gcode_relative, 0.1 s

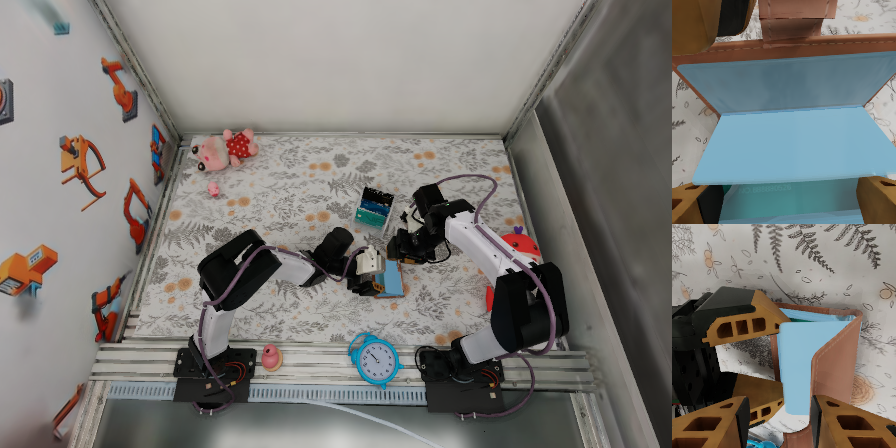R 252 -155 97, -3 44 -90, -2 -90 -44, 31. L 232 -117 27, -1 -88 -48, -100 2 -1, 66. Camera -118 -12 946, 48 2 -87, 2 -100 -1

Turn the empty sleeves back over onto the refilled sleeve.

T1 G91 G1 X0.3 Y-0.4 Z-1.3 A-0.2 B0.1 C0.1 S29.6
T2 G91 G1 X0.0 Y0.0 Z0.0 A0.0 B0.0 C0.0 S66.2
